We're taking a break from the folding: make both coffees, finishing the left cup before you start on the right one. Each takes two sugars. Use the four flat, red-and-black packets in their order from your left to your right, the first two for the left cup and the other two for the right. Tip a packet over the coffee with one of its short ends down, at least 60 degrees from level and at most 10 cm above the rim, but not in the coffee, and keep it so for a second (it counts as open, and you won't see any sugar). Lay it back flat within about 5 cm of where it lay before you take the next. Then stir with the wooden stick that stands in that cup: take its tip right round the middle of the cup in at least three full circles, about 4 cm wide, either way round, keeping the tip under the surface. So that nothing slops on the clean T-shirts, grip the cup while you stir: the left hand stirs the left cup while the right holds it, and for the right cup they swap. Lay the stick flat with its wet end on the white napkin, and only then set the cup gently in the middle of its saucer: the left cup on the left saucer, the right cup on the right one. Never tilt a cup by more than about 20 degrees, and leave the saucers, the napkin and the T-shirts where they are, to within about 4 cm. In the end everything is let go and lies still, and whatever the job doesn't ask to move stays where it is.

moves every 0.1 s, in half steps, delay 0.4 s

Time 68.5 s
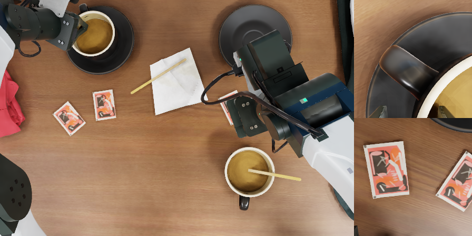C583 R526656272497599513594498535078 L435666317527589536587493451034

R480568502489490498500 L498434498517500505500
R482564504492492500500 L497414496519502504500
R489556504496494501500 L498392488521504502500
R492550502 L500382480520504500500
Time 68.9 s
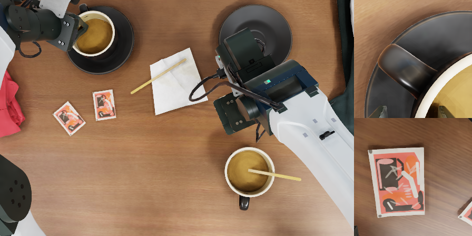C583 R522668272500600503591499541078 L435666317527589537587494451034

R495532497 L502386463516506497500
R500524490 L501400457513506495500
R503522485494498499500 L502418459511506496500
R503522485494498499500 L502442473509506496500
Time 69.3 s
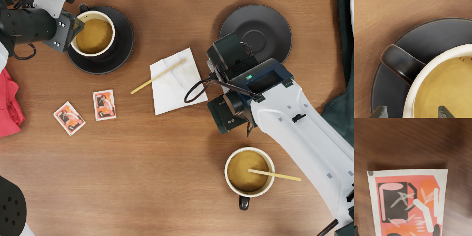C583 R520676273500600501590499543078 L435658315526587541587498450034

R503522485494498499500 L505452474507506496500
R503522485494498499500 L504456472505504497500
R505520485494498499500 L504454471505504497500
R503514487494498499500 L501450475510502498500
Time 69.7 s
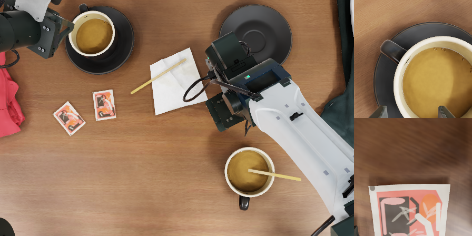C583 R520677274500600503590499543078 L435645309529585545585498448034

R502510491 L502452479510502498500
R502510491 L500458480508502498500
R505508493 L500460482508502498500
R505508493 L502462481506502499500
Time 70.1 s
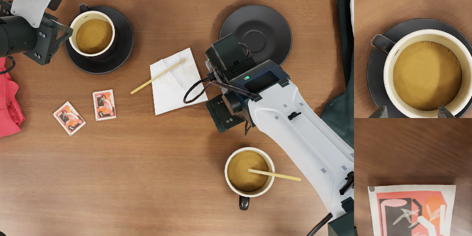C583 R519678274499600502590500543078 L436642306531584544584497447034

R505508493 L502462481506502499500
R505508495 L501464485508502498500
R505508493 L500468490508502498500
R505508495 L500472492506502499500
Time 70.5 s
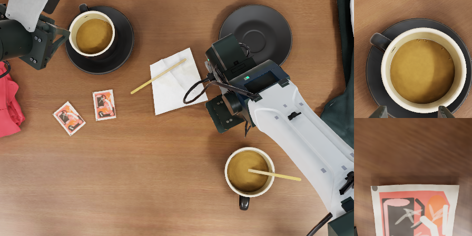C583 R519678273499600501590500544078 L436640304531584544584497446034

R505508495 L501474494506502499500
R505508493 L501474494506500499500
R505508495 L501474496506500499500
R505508495 L501476496
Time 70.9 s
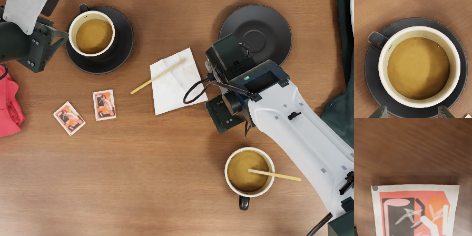C583 R519678273499600501590501544078 L436639303532584545584497446034

R505508495 L500484498
R505508495 L500494498
R505508493
R505508495
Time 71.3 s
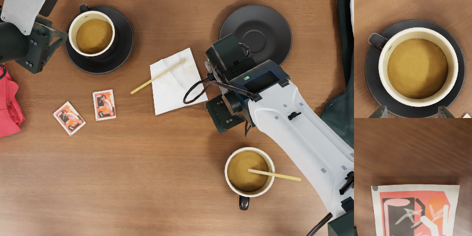C583 R519678273499600501590501544078 L436637302532583546584498445034

R505508493
R505504495497500496460
R505502493497500496460
R505502495498500498470
R504502497498500498484
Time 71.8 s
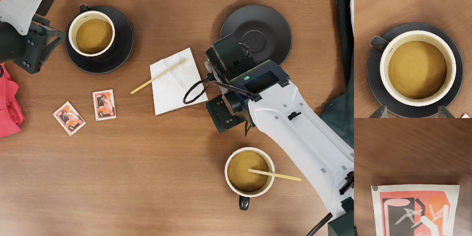C583 R519678273499600501590501544078 L436635302533582547584498445034

R503478495511498506485
R503452495523496514485
R505428493533494520490
R500406498537494523490
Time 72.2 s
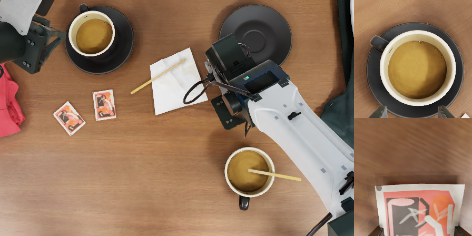C583 R519678273499600501590501544044 L436635302533582547584498445034

R494384509545494527490
R493376514547494529490
R498388498547494529490
R501402485545494529490
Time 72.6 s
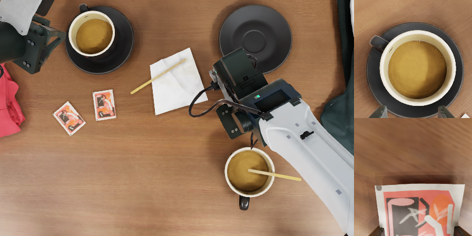C583 R521675270492599511588502547043 L436635302533582546584498445034

R507416466543494528490
R507422458543494528490
R508426449543494528490
R505428446545494527490
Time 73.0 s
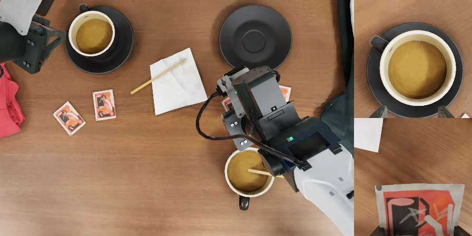C583 R520662269477591534586503551043 L436635302533582546584498445034

R505434444545494527490
R504442442542494526490
R505454446538494525490
R504462452534496524490
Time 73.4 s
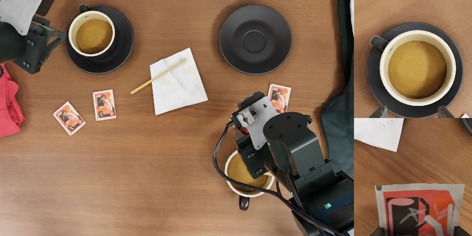C583 R521655261465579550584503554043 L436635302533582546584498445034

R506468462529498521490
R504470479519502514490
R503470487517502513490
R502468491519504514490
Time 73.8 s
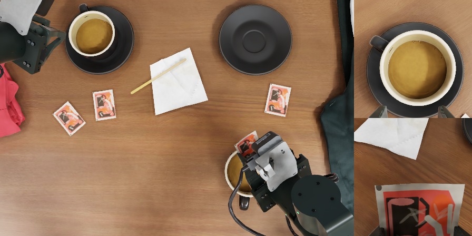C583 R522650249452560564580502560043 L436635302533582546584498445034

R506470489519504514490
R506472491517506513490
R507472494515506513490
R505470495515506513490
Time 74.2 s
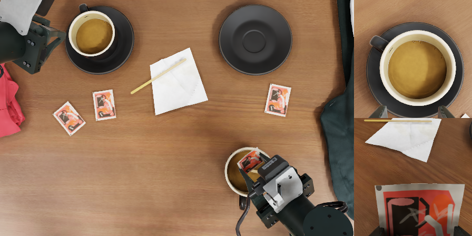C583 R522650244446552567578501562043 L436635302533582546584498445034

R505470495515506513490
R504470499513506512490
R505472505510508510490
R504472509508508509490
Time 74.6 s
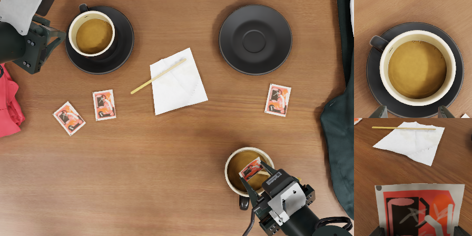C583 R523650241444546569577500564043 L436635302533582546584498445034

R504472509506508509490
R504472509506508509490
R502472510506508509490
R502478508506506507490
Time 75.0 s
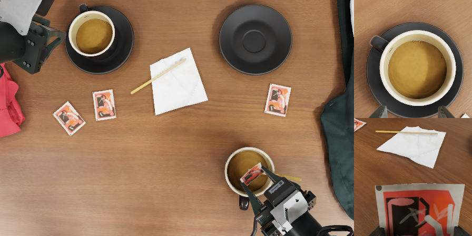C583 R523650239443543570577499564043 L436635302533582546584498445034

R502484508503504505490
R501488506
R501490504
R498492502
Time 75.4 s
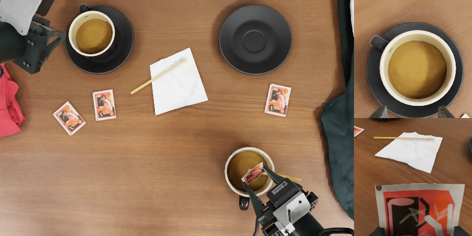C583 R523647240443541572578499562043 L436635302533582546584498445034

R498492502
R498494502
R498494502
R498494502
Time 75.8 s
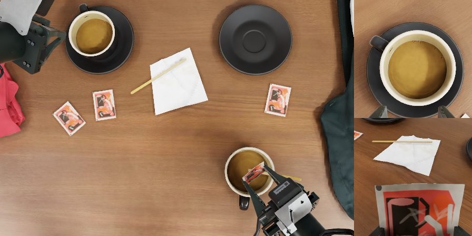C583 R523647240443540572579500562043 L436635302533582546584498445034

R498494502
R498494502
R498494500
R498494500
R498494502
R498496502
R498496502
R500496502
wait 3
